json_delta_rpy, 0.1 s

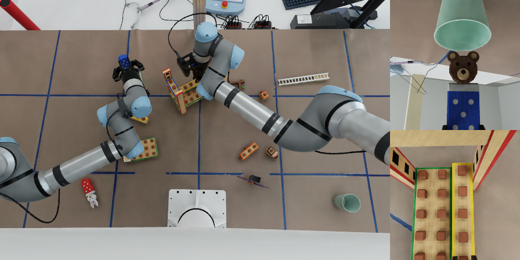R 646 8 96, -9 14 -99, 87 49 0, 19. L 676 325 205, 85 40 -35, -43 90 0, 38. Camera 143 -10 1103, 24 2 -97, 1 -100 -2

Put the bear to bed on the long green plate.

{"right": {"position": {"x": 0.0, "y": -0.1, "z": 17.9}}, "left": {"position": {"x": -2.0, "y": -4.7, "z": 9.7}, "rotation": {"roll": -2.6, "pitch": 0.1, "yaw": 0.8}, "grip": 0.00}}
